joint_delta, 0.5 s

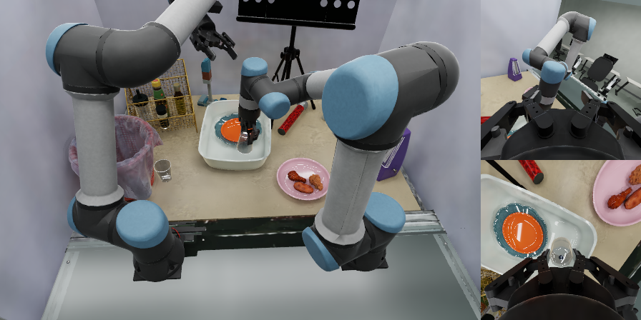R joints -157 -83 118 -129 -88 94, 393 18 127, 5 7 -100, -94 -33 -7, 49. L joints -201 -64 59 -28 -139 133, 444 86 413, -78 -51 -35, -62 71 33, 85. Camera -386 72 867, 67 -3 -75, -5 -100 -1

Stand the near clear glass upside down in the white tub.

R512519481541476500460 L500500500500500500501
